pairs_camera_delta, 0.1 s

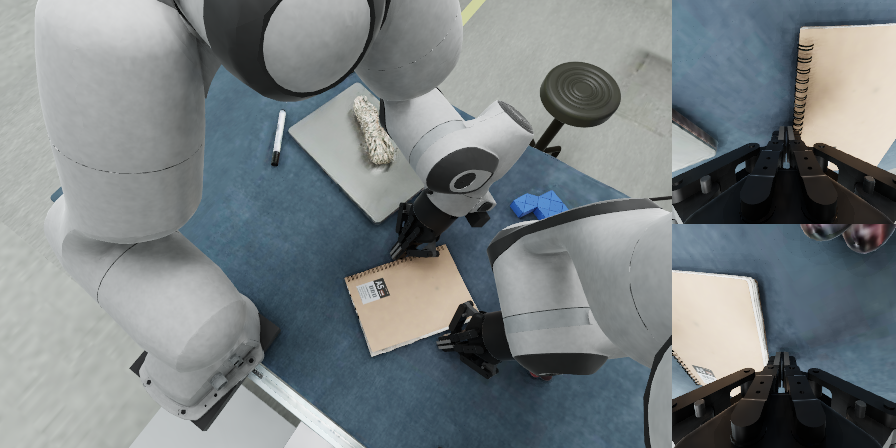R 198 209 758, -51 31 80, 31 94 -17, 1. L 123 52 829, -41 62 67, 32 78 -54, 1. Camera 802, -1 -41 -91

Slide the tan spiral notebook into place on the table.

R: position x=+0 y=+1 z=+2 rotation rx=-1.0 ry=+0.0 rz=-1.2 grip=-1 | L: position x=+6 y=+6 z=-2 rotation rx=+0.1 ry=+0.5 rz=-0.8 grip=-1
